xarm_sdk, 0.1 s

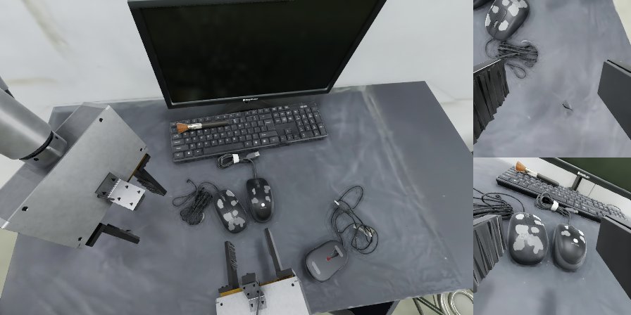R 555 -52 95, 43 85 -31, 88 -32 34, 72. L 435 86 194, 12 -28 -95, -83 -55 6, 71. Camera 503 -50 555, 28 32 -91, 81 -59 4
right.set_servo_cartesian([555.4, -52.3, 94.8, 132.2, -62.4, 114.2])
right.set_gripper_position(845)
left.set_servo_cartesian([435.3, 86.2, 194.3, 176.5, -17.4, -55.7])
left.set_gripper_position(840)

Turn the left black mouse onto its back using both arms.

right.set_servo_cartesian([556.6, -38.4, 79.2, 167.8, -68.2, 84.6])
right.set_gripper_position(850)
left.set_servo_cartesian([437.2, 88.3, 193.9, 176.9, -17.5, -55.4])
left.set_gripper_position(850)
